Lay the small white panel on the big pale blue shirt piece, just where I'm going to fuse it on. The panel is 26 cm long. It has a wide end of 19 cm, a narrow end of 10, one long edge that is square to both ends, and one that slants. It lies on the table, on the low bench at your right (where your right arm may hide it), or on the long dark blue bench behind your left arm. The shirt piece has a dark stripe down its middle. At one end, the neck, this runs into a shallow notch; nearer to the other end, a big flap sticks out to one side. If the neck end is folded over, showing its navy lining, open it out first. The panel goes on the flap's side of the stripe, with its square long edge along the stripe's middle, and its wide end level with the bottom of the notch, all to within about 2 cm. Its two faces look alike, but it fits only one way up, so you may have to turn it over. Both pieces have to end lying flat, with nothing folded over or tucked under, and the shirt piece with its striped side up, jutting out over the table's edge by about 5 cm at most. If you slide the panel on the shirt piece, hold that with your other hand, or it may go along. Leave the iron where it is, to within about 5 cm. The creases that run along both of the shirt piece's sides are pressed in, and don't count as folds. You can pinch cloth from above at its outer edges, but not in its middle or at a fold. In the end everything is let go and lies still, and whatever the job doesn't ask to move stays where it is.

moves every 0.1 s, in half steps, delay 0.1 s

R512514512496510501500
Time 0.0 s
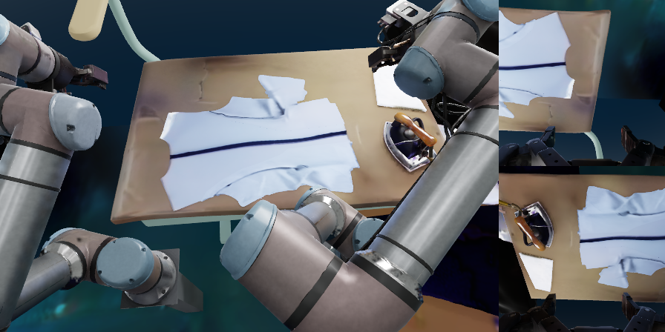C560 R586633399500587549400503493088 L401634386497587550400501491088

R526528524492520503500
R550554547483540507500
R571578565477556508500
R593602586469572511493
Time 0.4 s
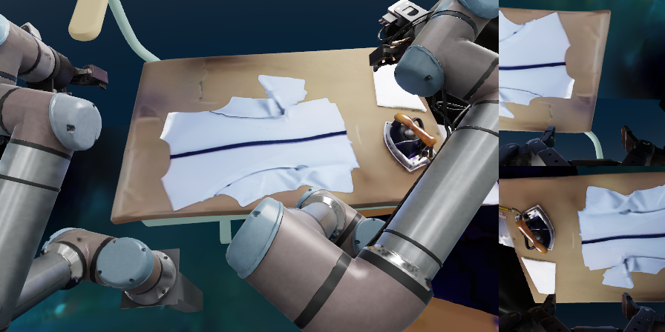C560 R589636402502589546400502501088 L401634386497587550400501491088

R610618602465584512493
R620626612462594516493
R625634617462600518490
R627636621463604520500
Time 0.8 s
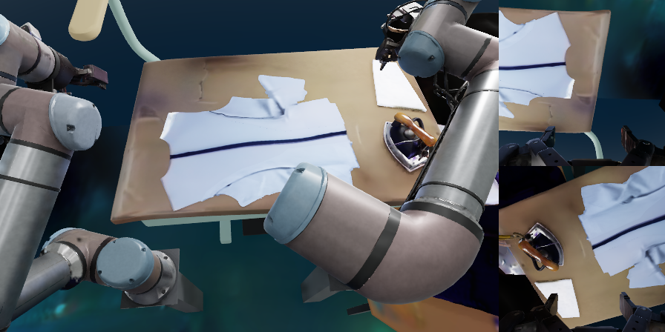C560 R601650413510595530406499534082 L401634386497587550400501491088

R629636623463606522500
R632632626470608525500
R634628628474610527500
R637626630480610526500
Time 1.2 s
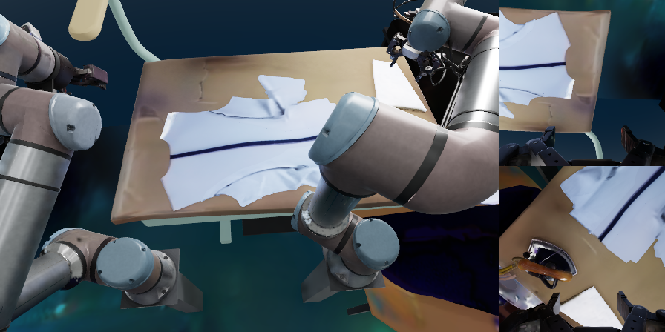C560 R617666428509599511429498571078 L401634386497587550400501491088

R636628628484610525500
R634636624489608520500
R629642623494606513500
R617640611497596509500
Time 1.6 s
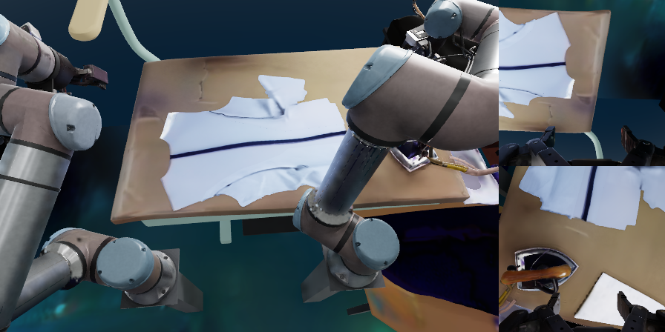C560 R633681443502600501468499595078 L401634386497587550400501491088

R608636602499588504500
R587614583498570502500
R569594566500556500500
R548564545500538500500
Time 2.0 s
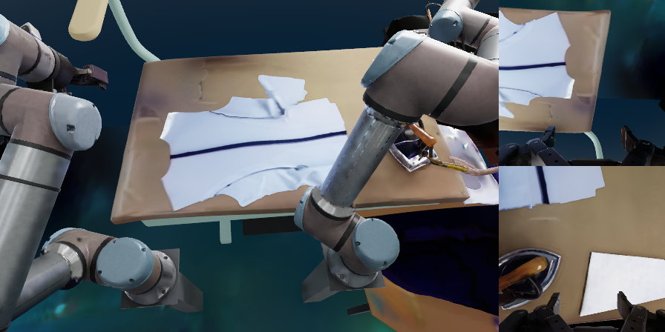C560 R646697455500600500505500600078 L401634386497587550400501491088

R529538528500522500500
R517520516500512500500
R510510509500506500500
R505504505
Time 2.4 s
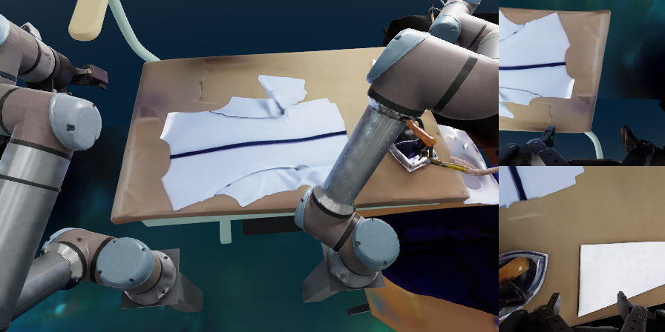C560 R650703459500600500517500599078 L401634386497587550400501491088

R505502503
hold
hold
hold
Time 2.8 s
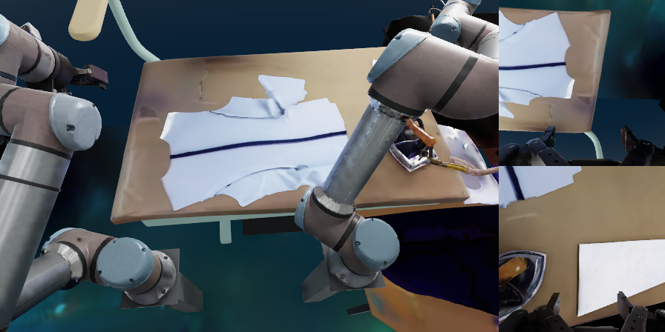C560 R650703460500600500518500598078 L401634386497587550400501491088

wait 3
R497522496
R497544492
R494584487
R493620483
R493640481
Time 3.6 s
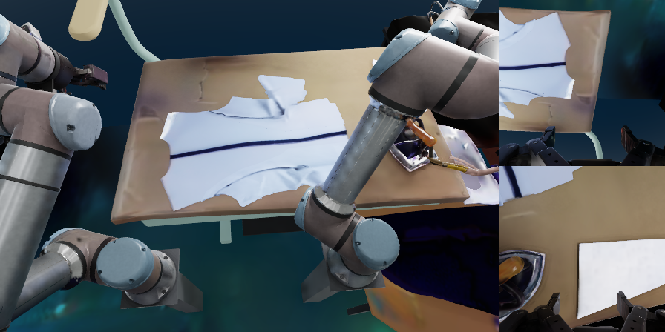C560 R651708460500600500518500598078 L401634386497587550400501491088

R491650479
R493634483
R493614485
R494592489
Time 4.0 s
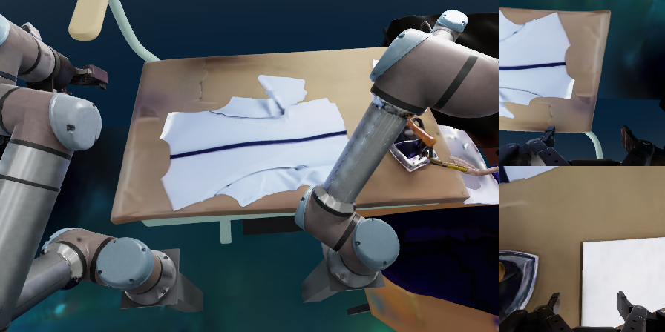C560 R650724458500600500518500598078 L401634386497587550400501491088

R497578492
R497566494
R497562496
R497546496500500500460
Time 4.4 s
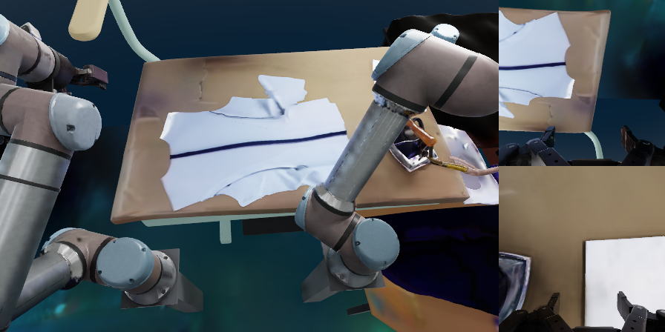C560 R650734457500600500518500598078 L401634386497587550400501491088

R498532498500500500460
R498518498500500500460
R498510498
R498506498498500500460
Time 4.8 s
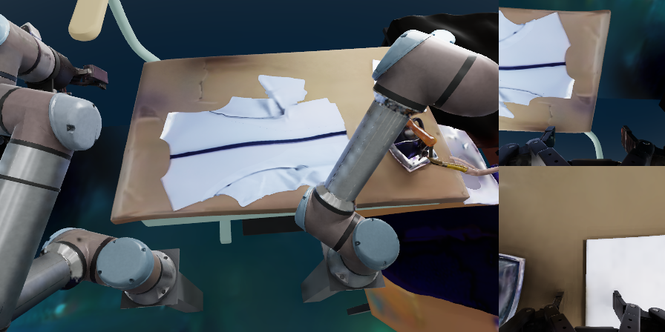C560 R650738457500600500518500598061 L401634386497587550400501491088

R497506496498500500460
R497506496498500500461
R497504496498500500463
R498500498498500500470
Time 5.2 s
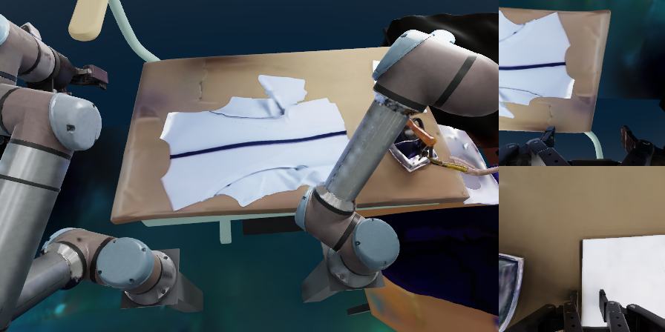C560 R650738457500600501518499598026 L401634386497587550400501491088

R496494499498500502479
R495490495498500502486
R495490495500500502492
R497490496500500500492
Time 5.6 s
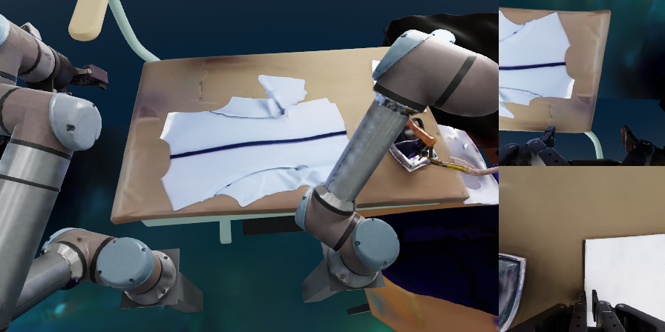C560 R649738456500600500518500598009 L401634386497587550400501491088

R500490498500500500492
R500492498
R500494500
R500494500
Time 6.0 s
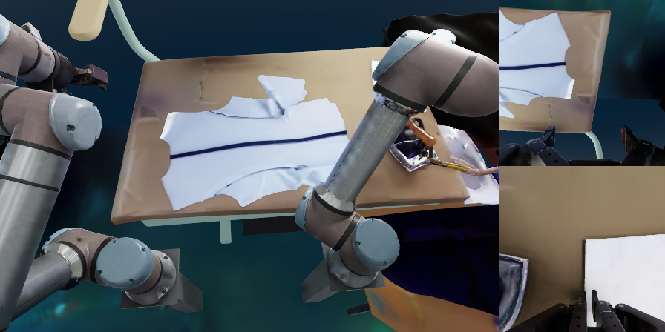C560 R649737456499600500518501598009 L401634386497587550400501491088

R500494502
R500496502
hold
hold
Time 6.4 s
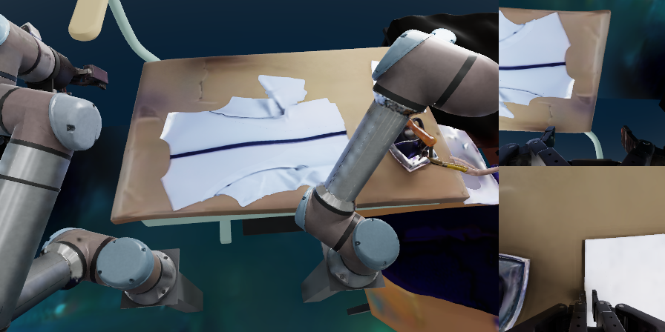C560 R649737456499600499518501598009 L401634386497587550400501491087

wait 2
R501478506
R502454512
R504410522
R505372532
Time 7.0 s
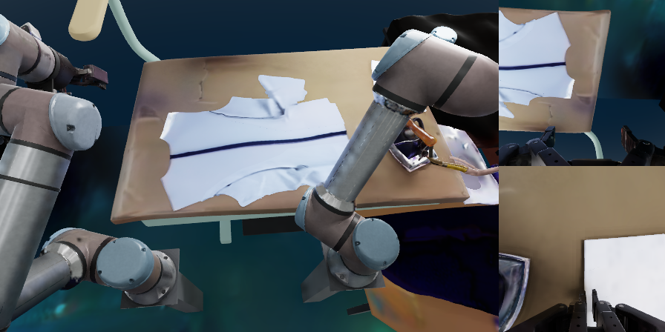C560 R649734457500600500518500598009 L401634386497587550400501491087

R508342547
R510322561
R513310581
R516302597
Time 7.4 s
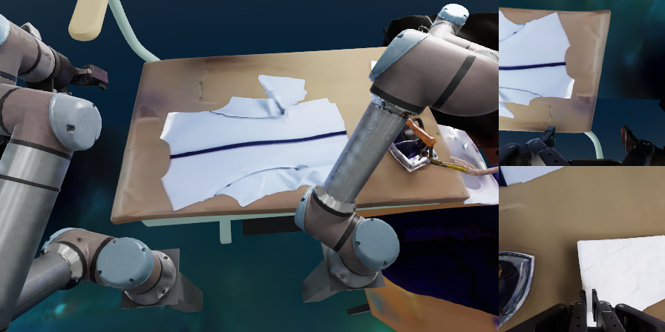C560 R650717462500600500518500598009 L401634386497587550400501491087

R518302613
R520306622
R521318630510500496492
R522328634517500493492
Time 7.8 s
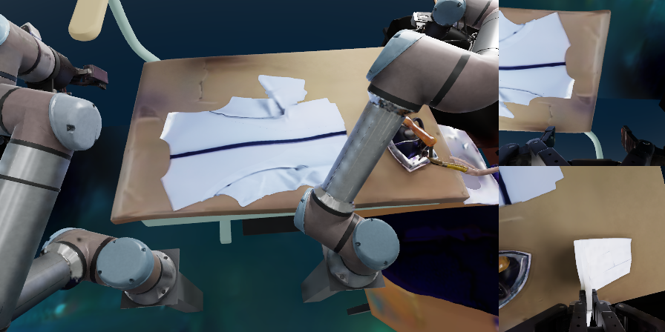C560 R653693475500600500518500598009 L401634386497587550400501491087

R521340640529500489492
R522350644538500486492
R486366602527484490492
R453380558515468493492
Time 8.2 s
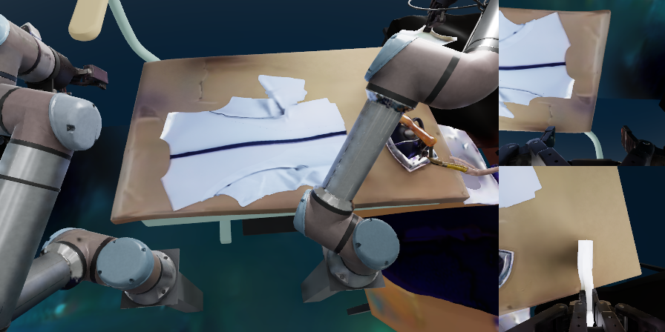C560 R656672492504599510517489598009 L401634386497587550400501491087

R405406487492448499492
R369428430474432504492
R342448390468422505492
R328456364468416505492
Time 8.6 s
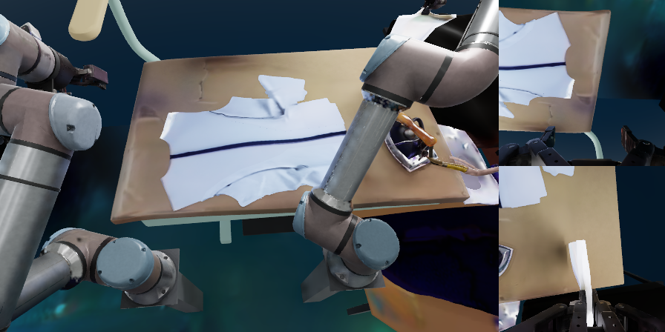C560 R647660494503599511499489599009 L401634386497587550400501491087

R322474351476414502492
R319486345484412501492
R316494342491412495492
R316500342495410493492
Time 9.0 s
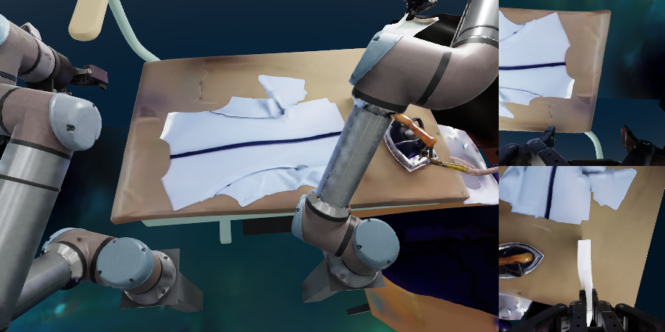C560 R626655477500600501464499593009 L401634386497587550400501491087

R318504339497410482492 L482496487500504500500
R318506339498410476492 L464490476500510500500
R320506339499412468492 L434484454500518500500
R320506341498412464492 L411476440500524500500
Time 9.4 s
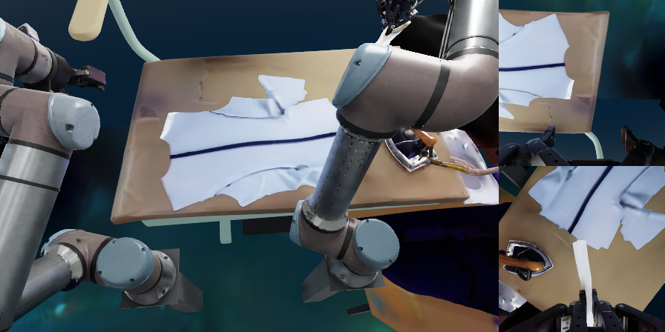C560 R603655459506600501433503574009 L399634385497587549400501493087

R320506341495412458492 L395470426502528502500
R320506341493412457492 L384468420502530502500
R322512343490414453492 L381468416502532502500
R322518343488414451492 L379468414502532502500
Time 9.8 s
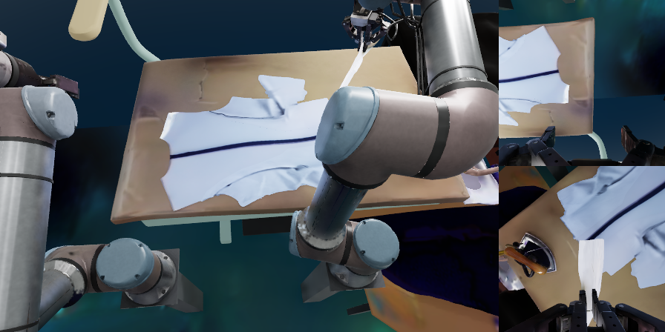C560 R581655440521598505412517545009 L387631377503587549400501504087

R325532344484418452492 L392470424502528502500
R327544346478420453492 L406474434502524500500
R338554354477426457492 L436482454500516500500
R348560365477430459492 L459488472500510500500
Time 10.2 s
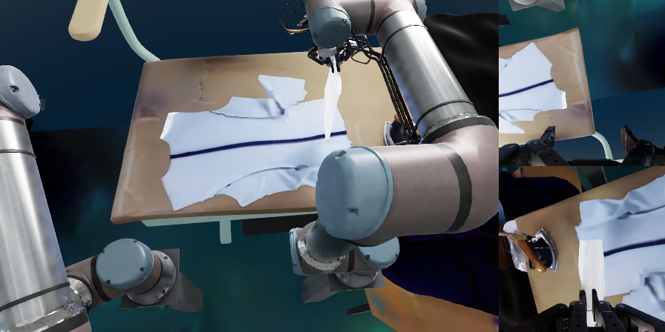C560 R559658422538592509408537511009 L374627367508587549401500516087

R376556386480442467492 L477492485
R400548409483454472492 L489496494
R435534438489468482492 L495498497
R461522462492480487492
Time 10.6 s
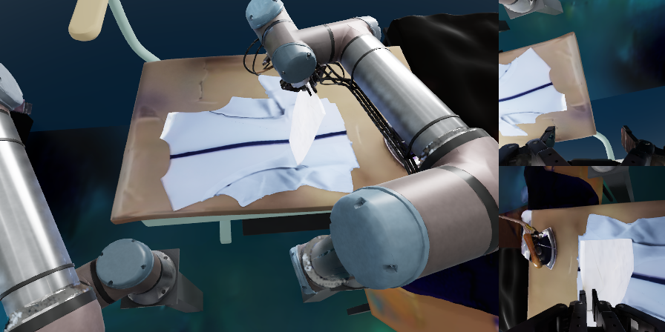C560 R543664408548587513415550485009 L370626365510587549402500519087

R480514479495490493492
R490508487497496496492
R497506492
R499506496
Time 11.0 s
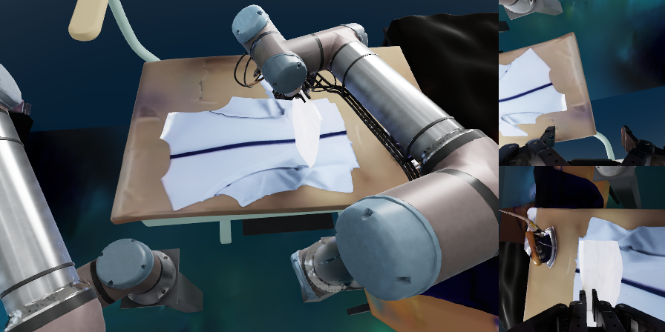C560 R540665404551585514418553479009 L370626365510587549402500519087

R500506498
R500504500
hold
hold
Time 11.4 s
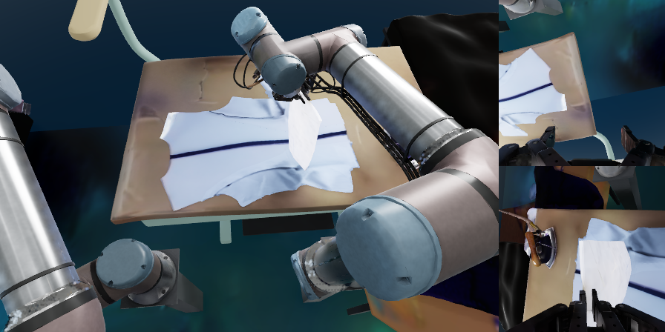C560 R539666404551585514418553478009 L370626365510587549402500519087

hold
hold
hold
hold
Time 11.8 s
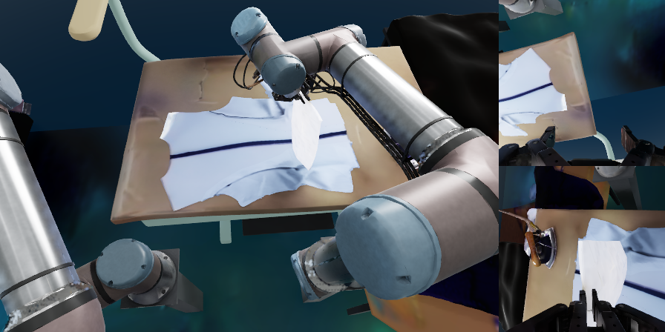C560 R539666404551585513418553478009 L370626365510587549402500519087

hold
hold
hold
hold
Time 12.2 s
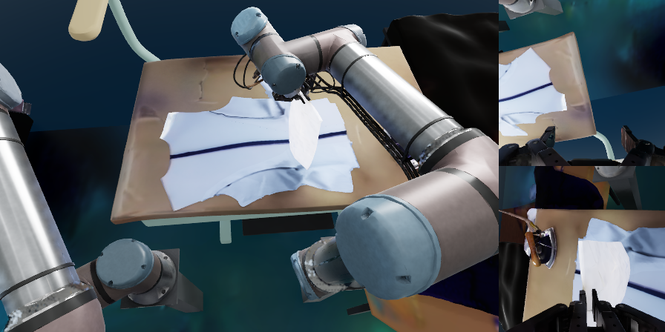C560 R540666404551585513418553479009 L370626365510587549402500519087

hold
hold
hold
hold
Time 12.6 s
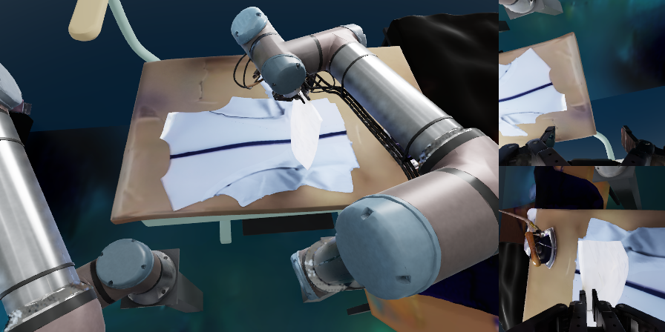C560 R539666404551585513418553479009 L370626365510587549402500519087

hold
hold
hold
hold
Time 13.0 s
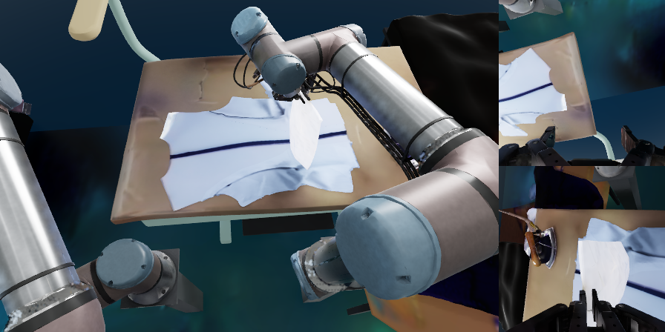C560 R539666404551585513418553479009 L370626365510587549402500519087

hold
hold
hold
hold
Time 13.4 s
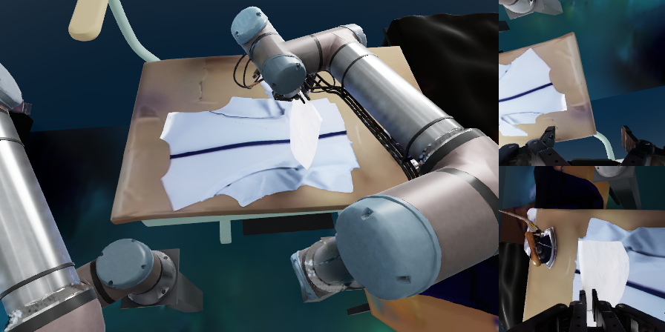C560 R539666404551585513418553479009 L370626365510587549402500519087

hold
hold
hold
hold
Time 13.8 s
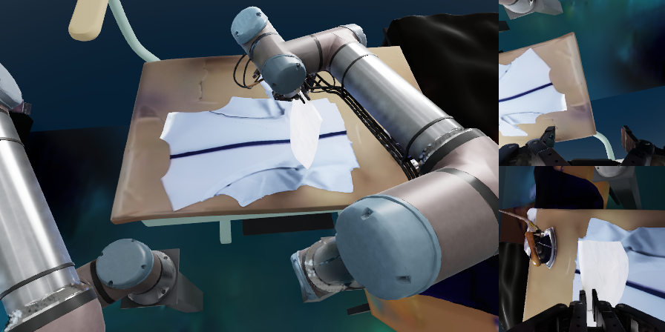C560 R539666404551585513418553479009 L370626365510587549402500519087

hold
hold
hold
hold
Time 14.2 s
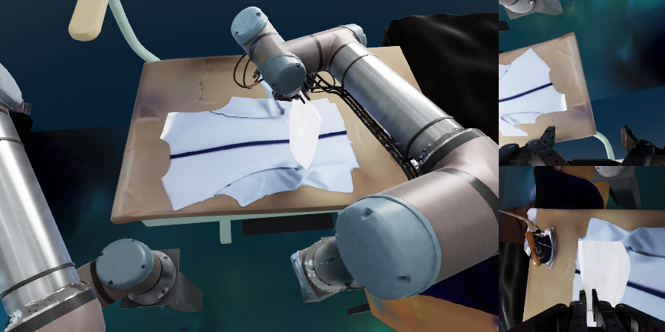C560 R539666404551585513418553479009 L370626365510587549402500519087

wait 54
R478510502500500498492
R454520503501500494492
R412532508503500491492
R379540514504500489492
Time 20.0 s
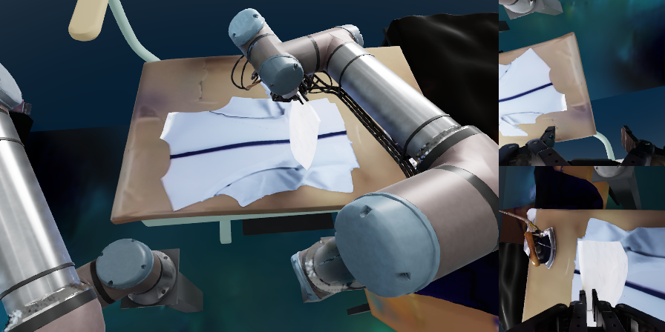C560 R537668404552584513418554479009 L370626365510587549402500519087

R349546519504500487492
R331548521504500487492
R321550523504498487492
R315554522504498489492
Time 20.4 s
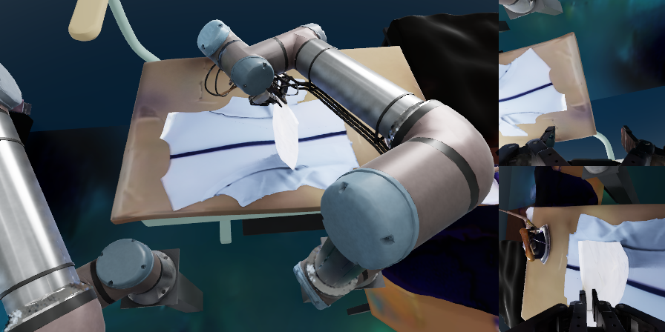C560 R521673406556582514421558479009 L370626365510587549402500519087

R319570521503500491492
R323588521501500494492
R331606519
R337620519
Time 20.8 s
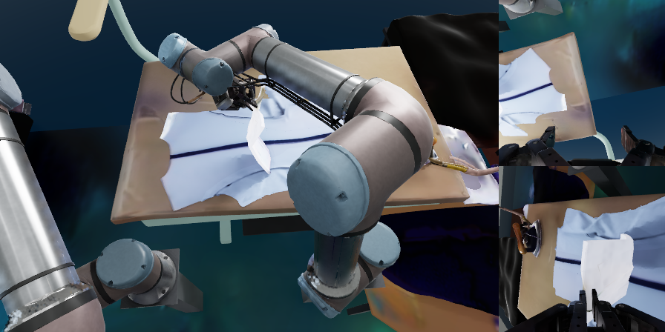C560 R500681409559579515424561480009 L370626365510587549402500519087

R337620519
R337618519
R333612519
R331606519
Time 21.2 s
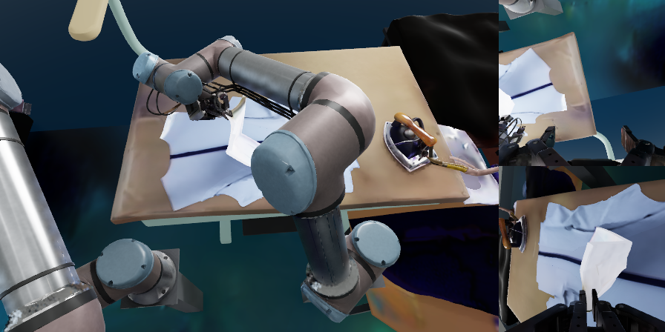C560 R480695411560579515424562480009 L370626365510587549402500519087

R331602519
R329600520
R335598519
R343594518
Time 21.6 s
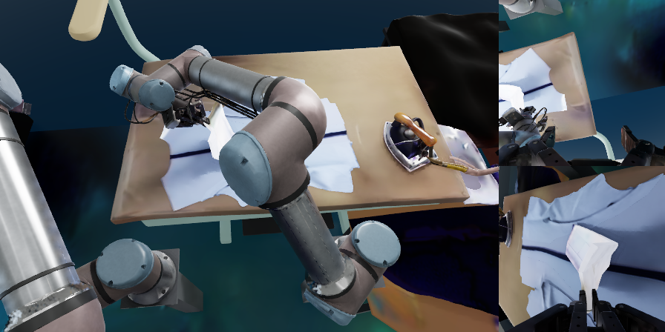C560 R460707414560579515424562480009 L370626365510587549402500519087

R351592516
R359590515
R373582515501500504492
R385574513499500508492
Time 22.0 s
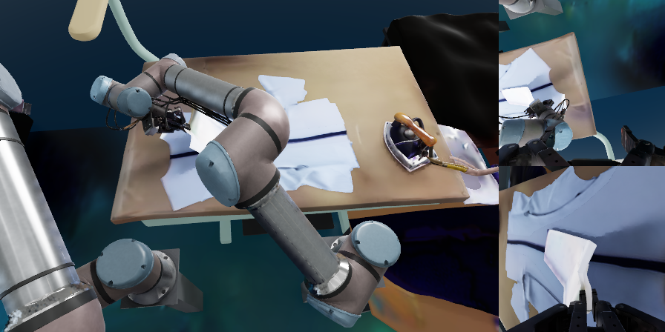C560 R442718416560579515424562480009 L370626365510587549402500519087

R394568511498500514492
R400562510495500519492
R414556508494500523492
R424548508493500530492
